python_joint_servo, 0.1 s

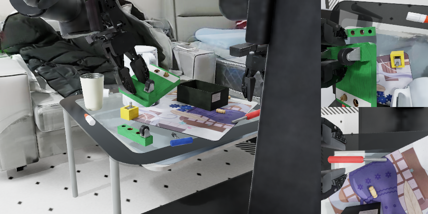R joints 11 -57 57 -141 56 70 67, 136 -233 64, 0 0 -100, 100 0 0, 43. L joints -13 58 -35 -113 151 42 73, 244 169 147, -17 -34 -92, 24 -92 30, 30. Camera -527 573 387, 80 -50 -33, -53 -85 0
right.servo_j([0.192, -0.995, 0.996, -2.454, 0.984, 1.221, 1.166])
right.gripper.move(0.043)
left.servo_j([-0.228, 1.019, -0.614, -1.972, 2.639, 0.734, 1.269])
left.gripper.move(0.030)

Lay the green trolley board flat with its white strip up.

right.gripper.move(0.045)
left.servo_j([-0.289, 0.888, -0.699, -1.918, 2.702, 0.579, 1.435])
left.gripper.move(0.000)
